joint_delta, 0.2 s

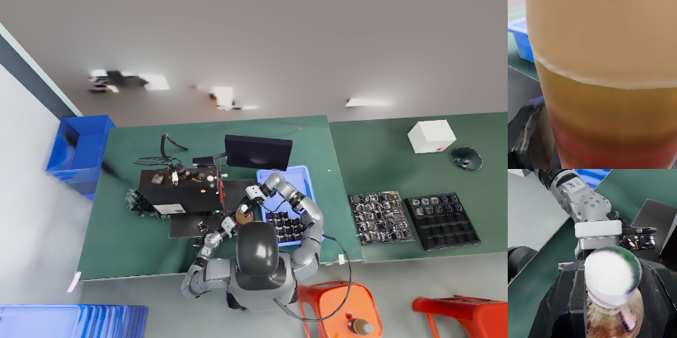R joints -73 -32 45 18 40 16 81, 244 55 200, -46 78 -42, 87 50 -2, 31. L joints 3 40 -19 -8 -26 -11 -31, 242 52 74, 56 -82 -12, -82 -57 1, 71. Camera -112 22 1204, 47 -2 -88, -5 -100 -1

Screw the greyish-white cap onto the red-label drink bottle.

R493491543513525468483469 L500500500500500501500459
